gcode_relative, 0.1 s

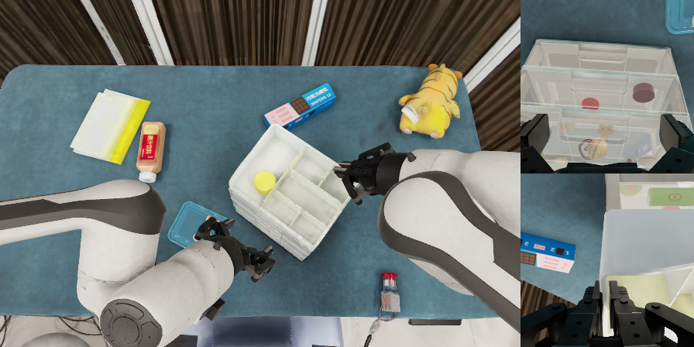R 435 -156 242, 35 53 -77, -84 55 0, 5. L 306 19 176, 47 -33 -82, 51 86 -5, 85. Camera 192 -17 845, 35 3 -94, 7 -100 -1

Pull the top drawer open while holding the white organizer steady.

T1 G91 G1 X0.0 Y0.0 Z0.0 A0.0 B0.0 C0.0 S0.0
T2 G91 G1 X0.0 Y-0.9 Z0.5 A0.2 B-0.2 C0.0 S84.8
